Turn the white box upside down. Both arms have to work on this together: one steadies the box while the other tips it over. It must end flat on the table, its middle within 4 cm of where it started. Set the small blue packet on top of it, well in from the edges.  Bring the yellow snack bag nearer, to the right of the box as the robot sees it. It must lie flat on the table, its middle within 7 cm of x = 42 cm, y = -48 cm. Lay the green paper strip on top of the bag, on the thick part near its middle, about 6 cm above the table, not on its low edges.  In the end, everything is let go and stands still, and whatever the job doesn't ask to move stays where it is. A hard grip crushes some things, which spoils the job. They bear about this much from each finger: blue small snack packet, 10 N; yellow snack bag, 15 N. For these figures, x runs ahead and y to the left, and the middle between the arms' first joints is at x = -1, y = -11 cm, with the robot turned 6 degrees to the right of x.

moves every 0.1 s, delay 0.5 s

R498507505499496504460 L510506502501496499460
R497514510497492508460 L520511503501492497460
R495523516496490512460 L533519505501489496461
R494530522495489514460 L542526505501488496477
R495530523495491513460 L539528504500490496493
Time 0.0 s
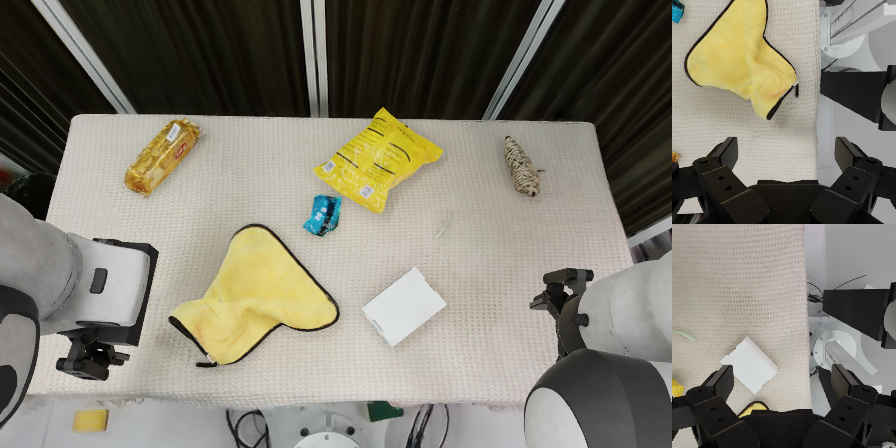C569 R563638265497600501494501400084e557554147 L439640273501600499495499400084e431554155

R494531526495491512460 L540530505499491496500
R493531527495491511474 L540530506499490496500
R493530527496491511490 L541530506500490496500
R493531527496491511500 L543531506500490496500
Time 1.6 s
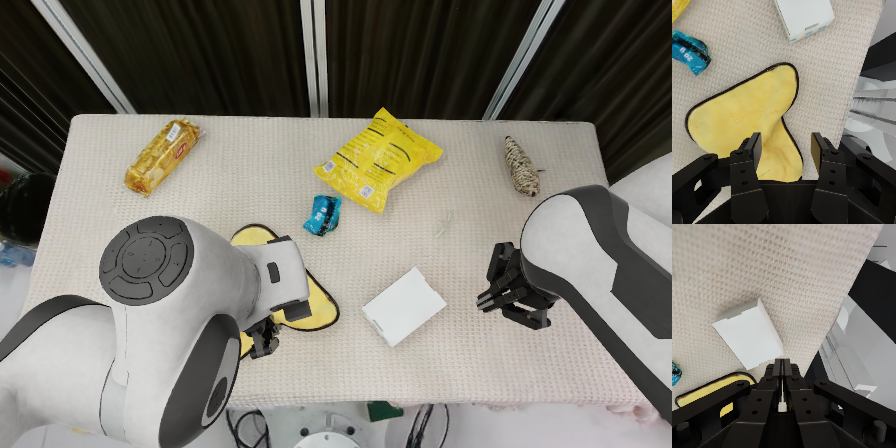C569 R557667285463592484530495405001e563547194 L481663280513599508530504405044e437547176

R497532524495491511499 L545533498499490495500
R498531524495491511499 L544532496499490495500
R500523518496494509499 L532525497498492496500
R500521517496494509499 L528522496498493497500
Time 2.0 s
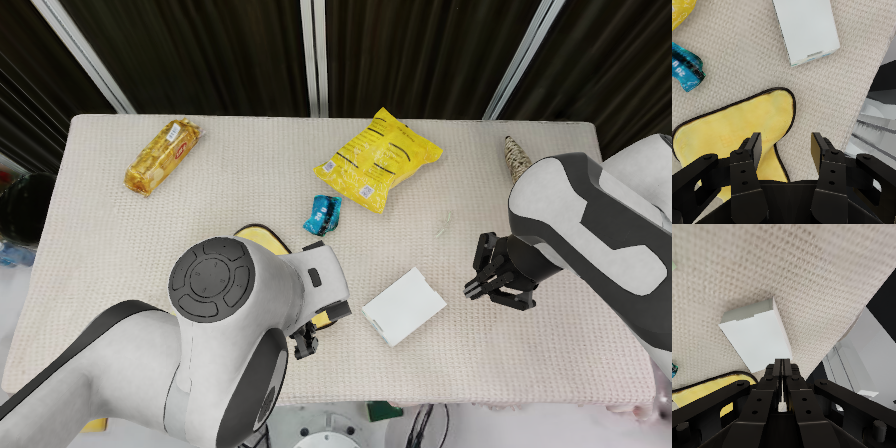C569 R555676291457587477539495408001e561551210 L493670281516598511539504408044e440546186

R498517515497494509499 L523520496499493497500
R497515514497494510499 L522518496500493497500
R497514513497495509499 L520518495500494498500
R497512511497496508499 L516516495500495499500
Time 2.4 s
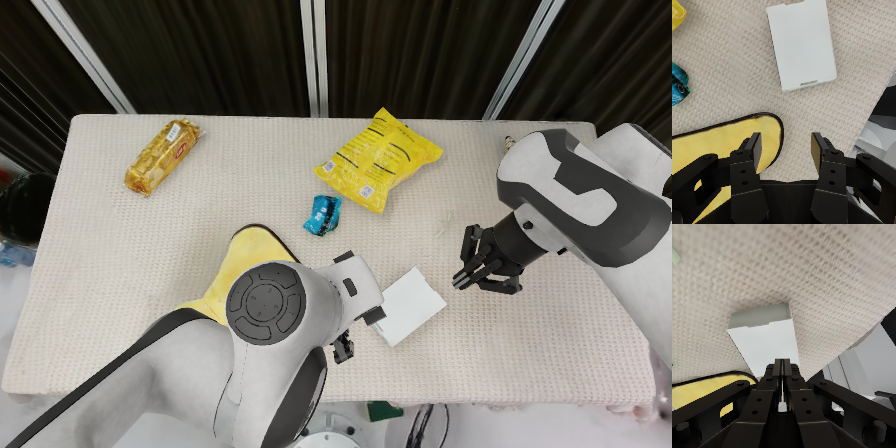C569 R554684297453583470548495412001e560557224 L504678279518597513547503412044e444546195

R497511510497496508499 L513515496499496499500
R497509508498496508499 L511513496500496498500
R497508508498496508499 L511512496500496498500
R498508507498496508499 L511512496500495498500
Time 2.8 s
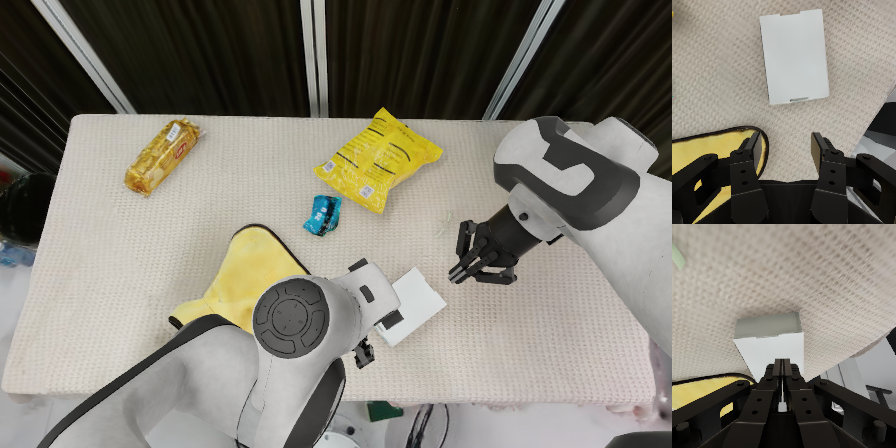C569 R554688300450579465553496415001e561562232 L510682278520597514553501415044e446547201

R498508507497496508499 L510512494500495499500
R498508507497496508499 L509512494500496499500
R498506506498498507499 L506510495
R499505505499499505499 L503509496
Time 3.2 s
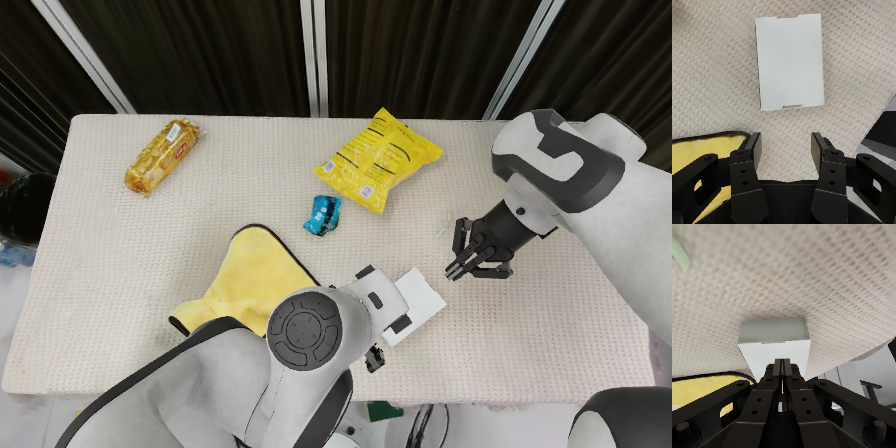C569 R553691302448576461557497418001e561566237 L513684277521596516557501418044e448548205

R499503504499500504499 L501507496
R498501502499500504499 L501506497
R498500502499500504499 L501506497
R499501502499500503499 L501506497
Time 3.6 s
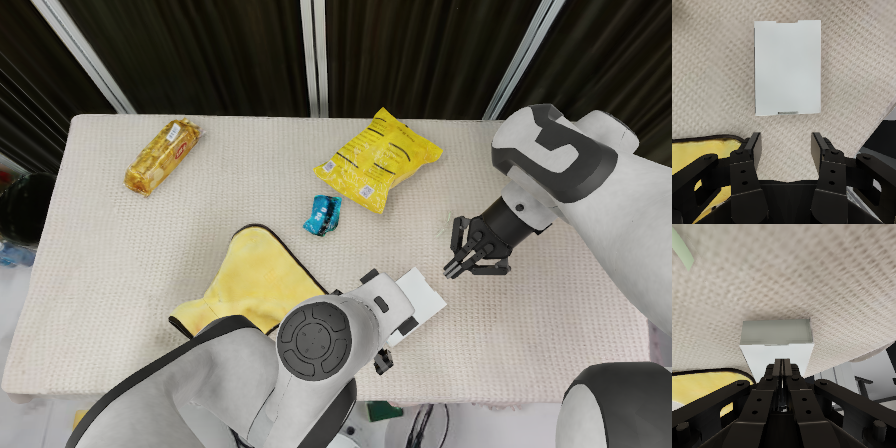C569 R553692303446573458561498420001e562569240 L516686277522596517560501420044e449548207

R500502502 L500506497
R500502501 L500505497
L499503498
hold
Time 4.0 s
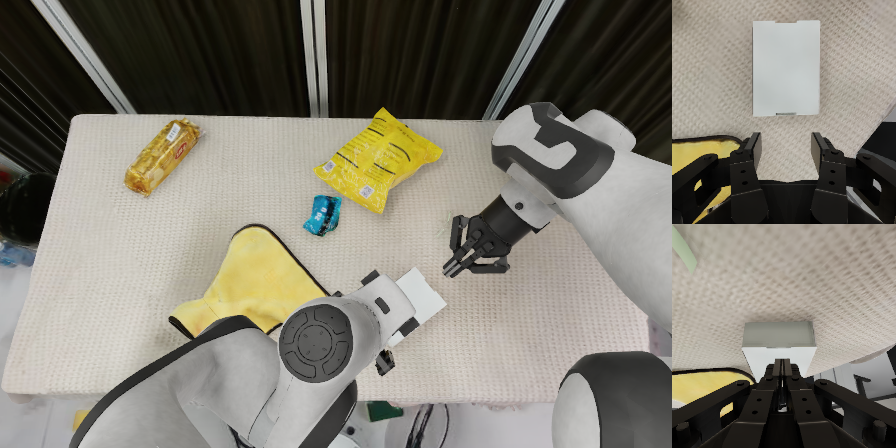C569 R552693303445572457561499421001e563571241 L516686277522596517561500420044e449549208

hold
hold
hold
hold
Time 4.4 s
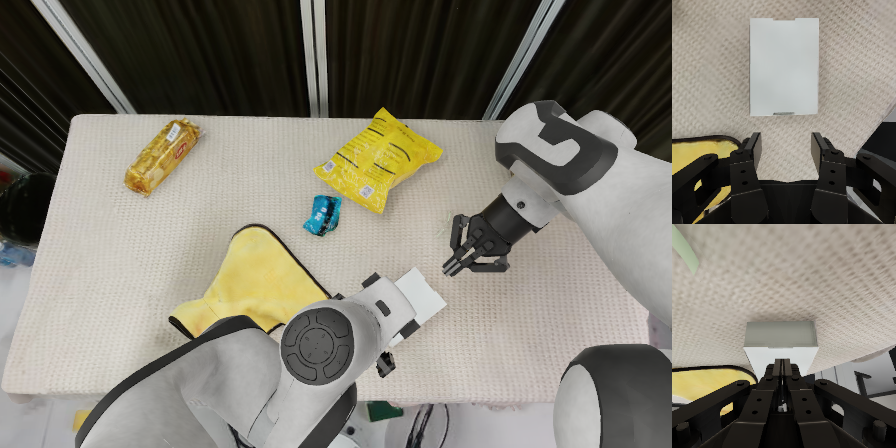C569 R553693304444570457561500421001e563572242 L516688276522596517561500421044e449549209

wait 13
R500501498
R500501498
R500501498
R498505498 L498511500
R495508498 L497521501
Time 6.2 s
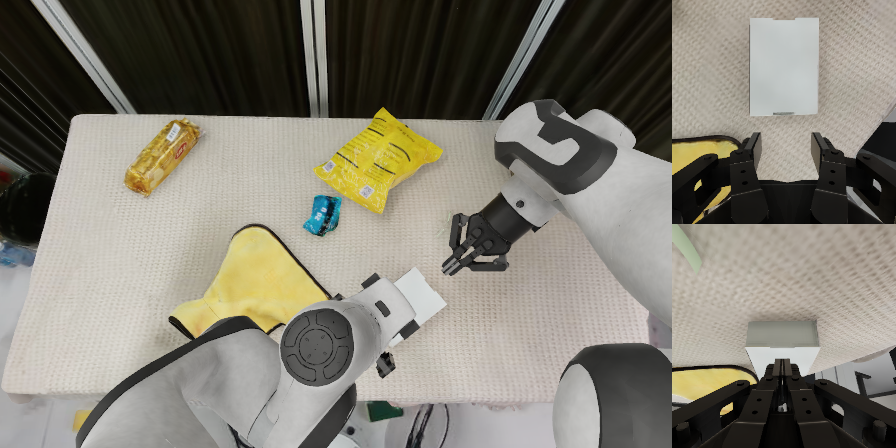C569 R552693304444571457561500421001e563572242 L516688276522596517561500421044e449549209

R493514497 L498534502
R492518498 L501543502
R492521499 L505548502497499498500
R494520502 L507542502497499498500
R493520502 L509537505
R493519503 L511529509
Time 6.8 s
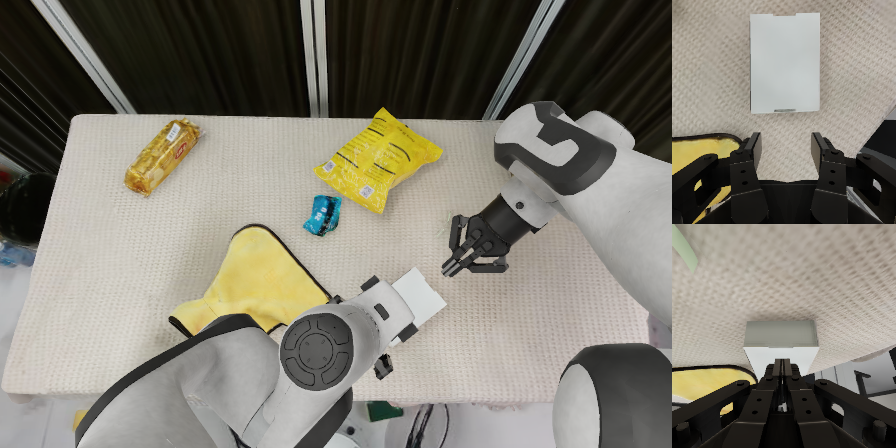C569 R552694303444570456561499421001e563572243 L514691276520596519560503420044e450550212

R493518503 L512524512
R494517503 L512521512
R494516503 L512517513
R494515503 L513514513
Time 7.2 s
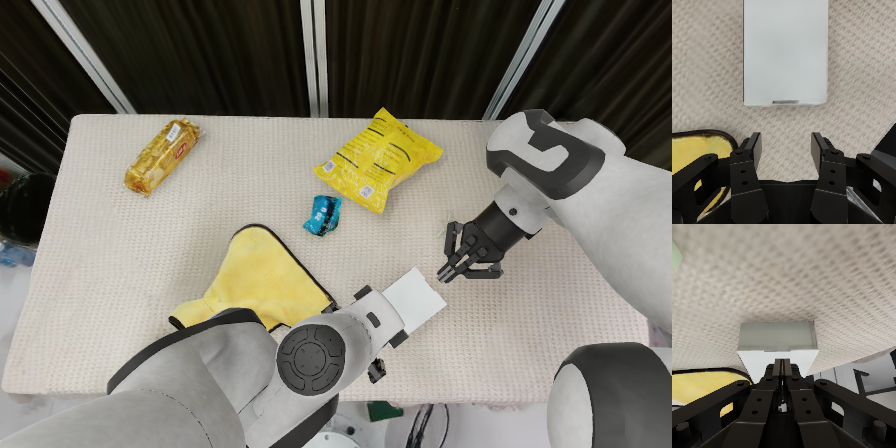C569 R550696301444570455561498421001e562572243 L514700274521596517561501421044e453553219

R493514502 L513512514
R494513503 L511511513
R495512503 L510511512
R495512504 L510512512
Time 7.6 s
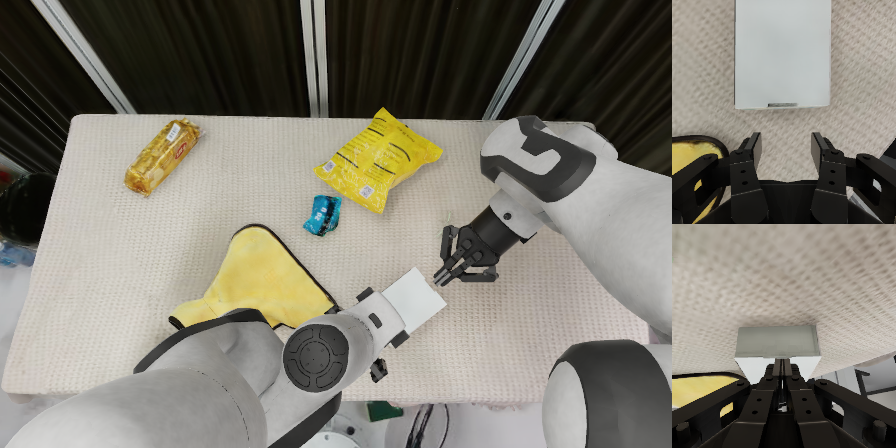C569 R549699300444570455561498421001e562573243 L516704275522596517561500420044e457555223

R496511504 L509512511
R496510505 L507512509
R497510505 L505512508
R497510505 L504512507
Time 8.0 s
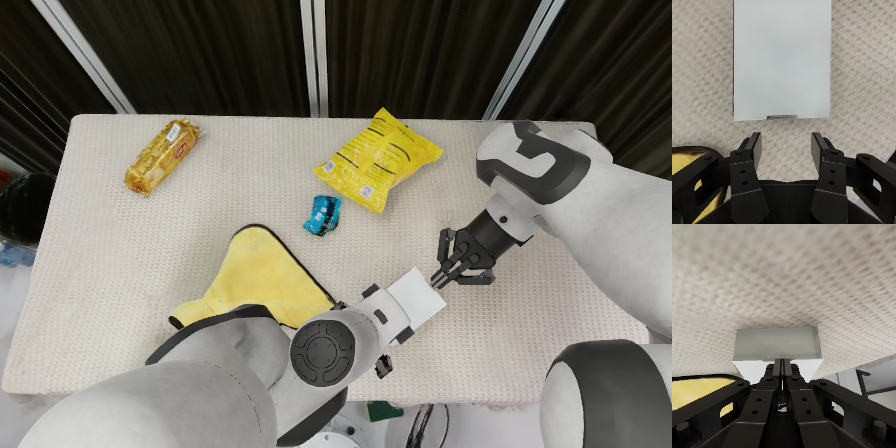C569 R548700299444570455561498421001e562573244 L518704277522596518560500420044e458556224

R497509505 L504512507
R497509505 L504511507
R497508504 L504511507
R499507503 L503508505
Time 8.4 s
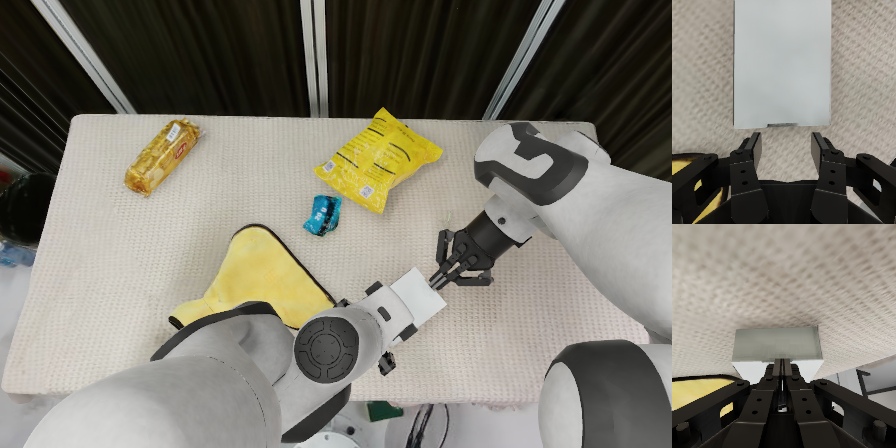C569 R548700299444570455561498421001e562573244 L519704278523596518560500420044e459557225

R499505502 L502505503
R500504501 L502501502
R499502501 L502497501
L501496501
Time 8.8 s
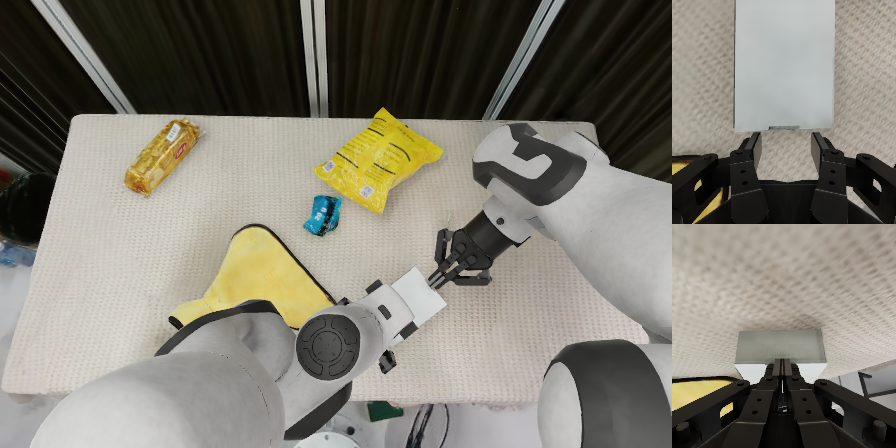C569 R547701300444570456561499421001e562573244 L519705279522596517561500421044e460558226

L501496500
L501496500
L501496500
L501496500
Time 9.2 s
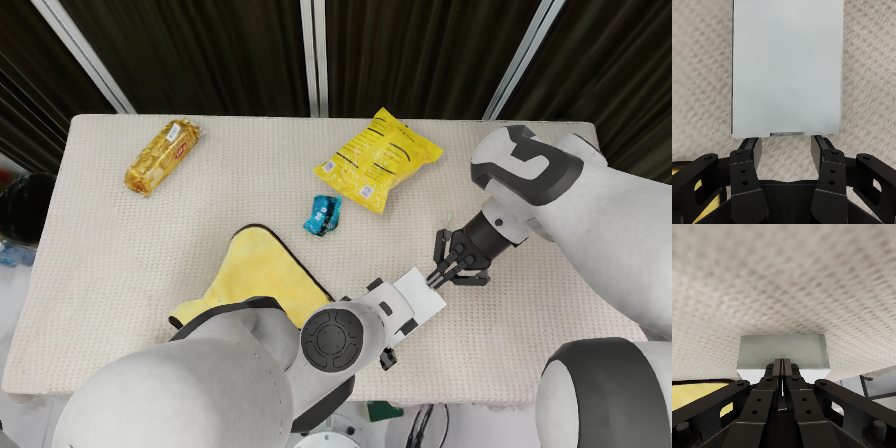C569 R547702300444571457561500421001e561574244 L519708279522596516561500421044e461559228

L501496500
L501496500
L501496500
R496502498 L507496505
R492503495 L513496509
R492503495 L513496509
R492503495 L513496509
R493503495 L513495508
R493503495 L513493508
R494503496 L514489509
R496503497 L515485510
R498503499 L517478511502500498500
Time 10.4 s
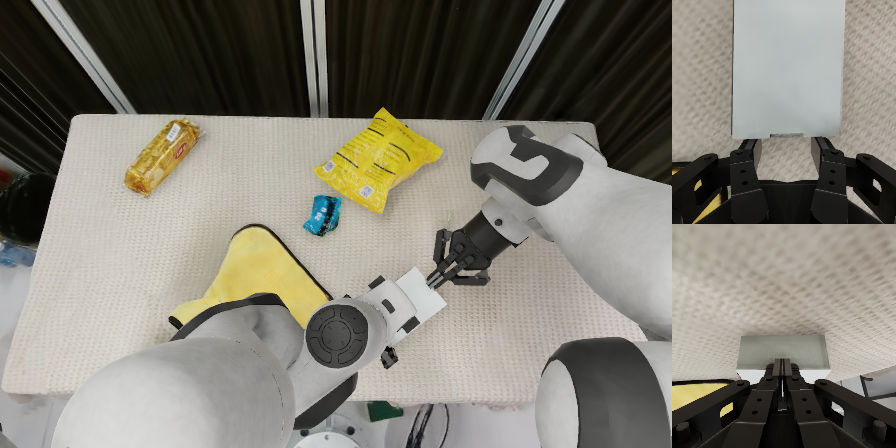C569 R547702300444571457561500421001e561574244 L519708280520597515561500421044e461559228

R500503500 L520473512502500497500
R501504501 L523468514502500497500
R502505501 L526465515502500496500
R503506501 L529466517503500494500
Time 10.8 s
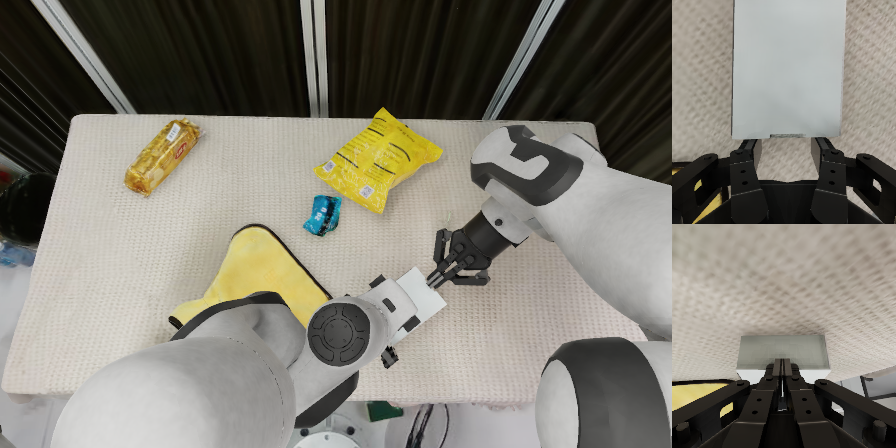C569 R547702301444571457561500421001e562574244 L519707280519597515561500421044e460559227

R504506500498498501499 L531468518504500493500
R504508500497498501499 L533472520505500491500
R504508499497497501499 L534477520505499490500
R504508498496497501499 L534484520504499489500
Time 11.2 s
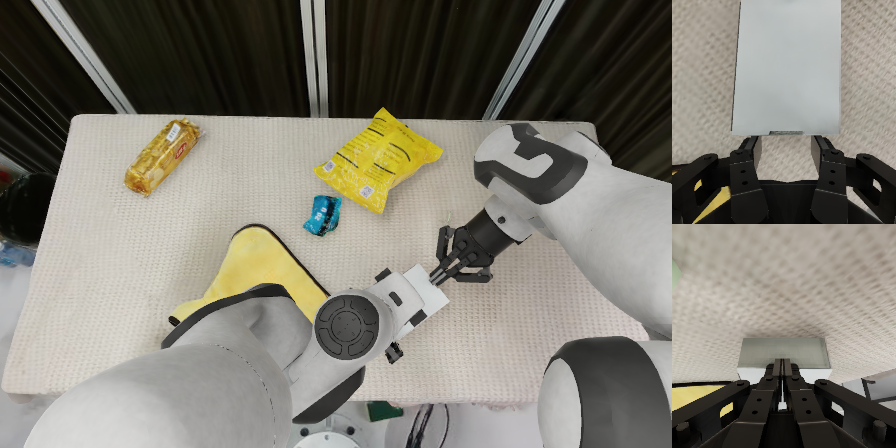C569 R549702303444572459560501420001e562574245 L521701282518597516561501421044e458556224

R504507498496497501499 L532491520504499489500
R504505497496497501499 L528499518502500492500
R504504497496497501499 L525507518501500494500
R507499498497497500499 L522512517499500496500
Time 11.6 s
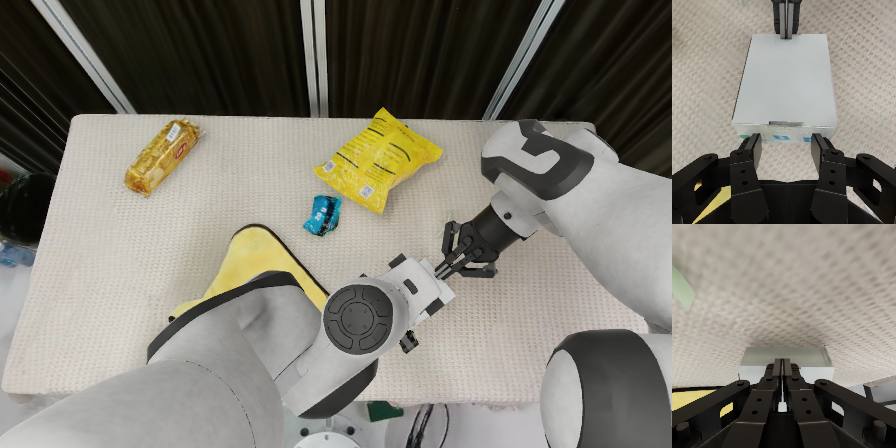C569 R552704306444573461559502419001e563576246 L528690287523595521561503421044e456554220

R510493500498497499499 L521515515498500498500
R517483504500497497499 L521519513
R524473509501498495499 L520522512497500500500
R532464514503498492540 L518524512496500501500
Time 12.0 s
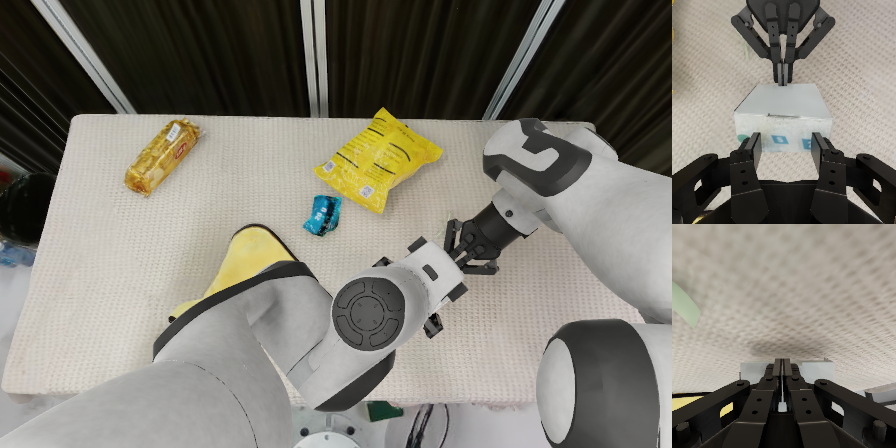C569 R553706307444572460559502419001e564578248 L537682293531591527561503421044e456554220

R538457516504498490540 L517525512496499501500
R539453516504499490540 L515525511495499502500
R537453514504500490528 L514525511495499502500
R531461508502500491515 L515524512495499502500
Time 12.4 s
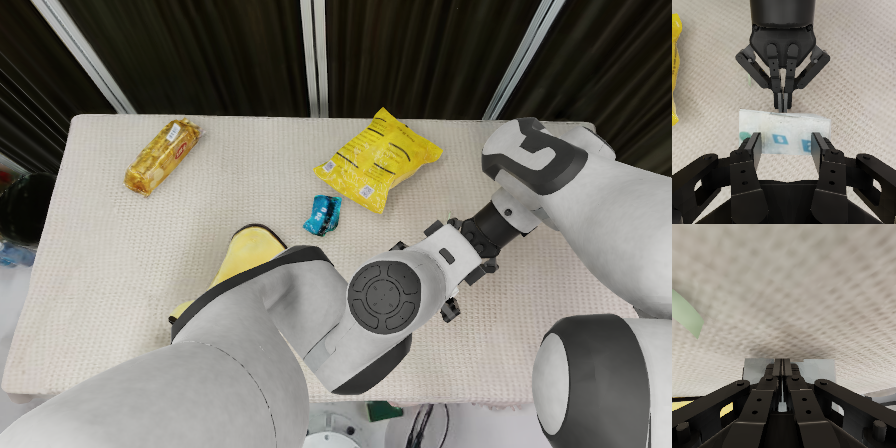C569 R555706310445574461560502420002e564578248 L545679299535589529561502421044e459556223

R525469502500500492500 L516523512496499502500
R518478497499500494500 L517524514496498502500
R514484495498500496500 L518525514496498501500
R516490496497500496500 L519525515496498501500
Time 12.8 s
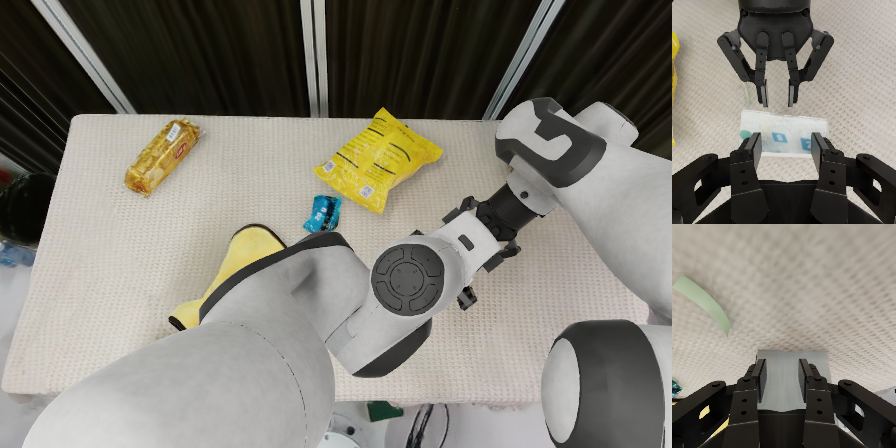C569 R562698316450580465561504421042e565576246 L550679303535589529560502420044e461558226

R520494499497500496500 L519525515496499501500
R524499502497500496500 L519525516496499502500
R528503506497500496500 L519524516496499502500
R531509508498500496500 L518519516496499502500
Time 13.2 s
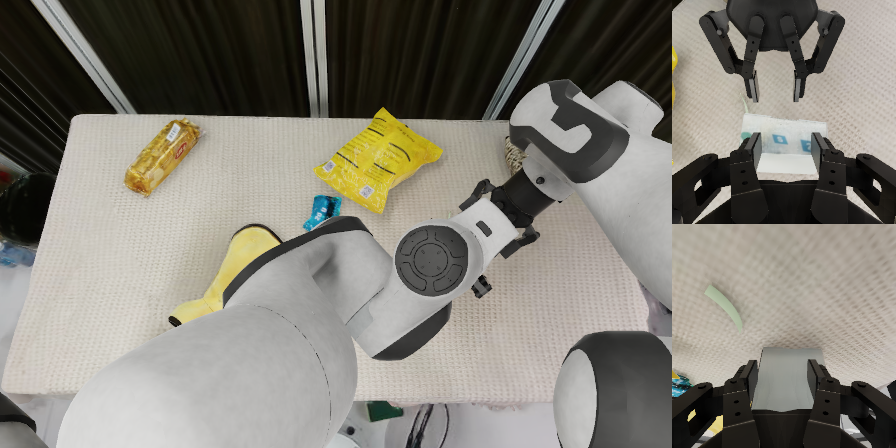C569 R565693319453582468561504421044e565574244 L556678308535589529560502420044e465562229

R532513510498499495500 L517515516497499501500
R531515510501499492500 L511504511497498501500
R530516510503498490500 L504496506497498501500
R526513508506498487500 L488493494497498501500
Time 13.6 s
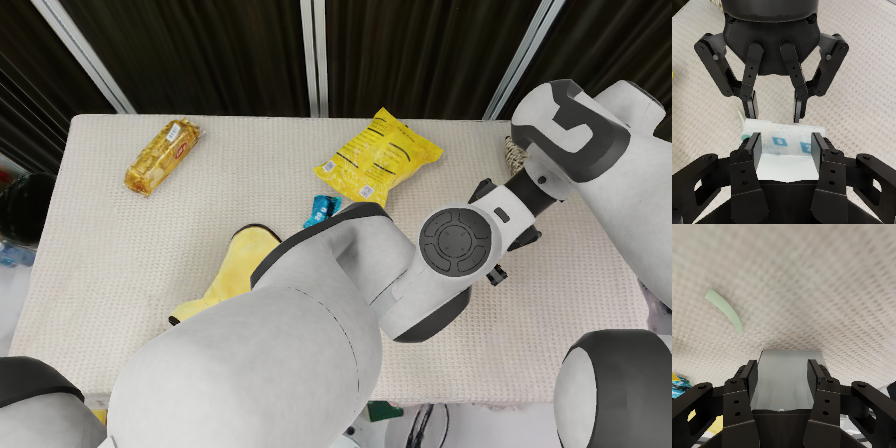C569 R567695320453582468560504420044e566576246 L563680312534590528560502420044e469565232

R522508505507498486500 L474492482497499501500
R517502501505498488500 L470496479497499501500
R508496492503498490500 L459501471496499501500
R503492486502498491500 L453506466496499501500
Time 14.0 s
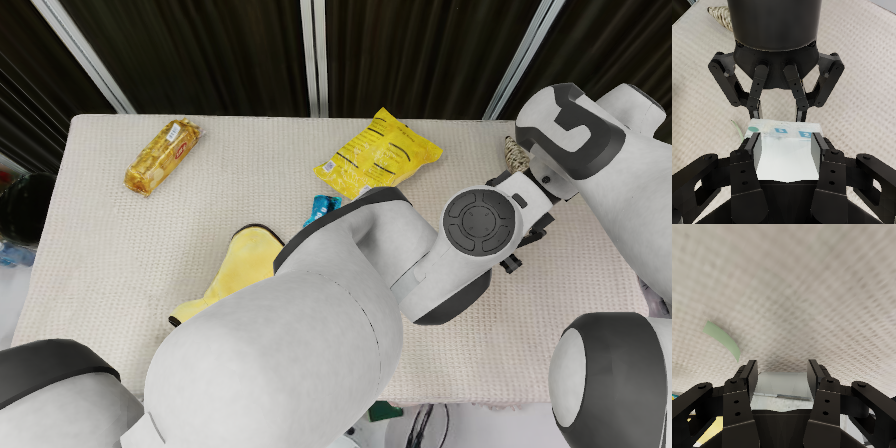C569 R572701323456585470559502420044e567579248 L567678316534590528560502420044e470567233

R501490482502499492500 L448509462496499500500
R502487482501499493500 L457510467497499500500
R498484478500500495500 L456510466
R495483476499500495500 L455509465
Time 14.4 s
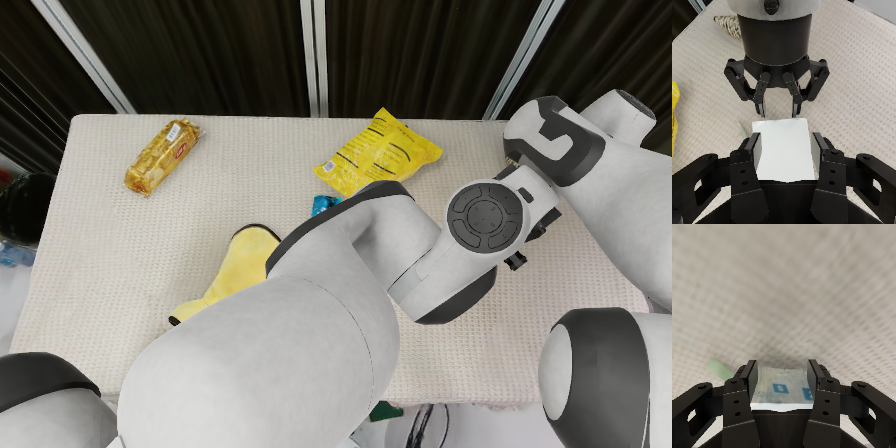C569 R575707327464590476560503420044e565580249 L563673313534590528561502421044e467563230

R491484474499500496500 L451509463
R493484477499501496500 L457508468
R490485475499501496500 L454507468
R487485474499501496500 L452507467
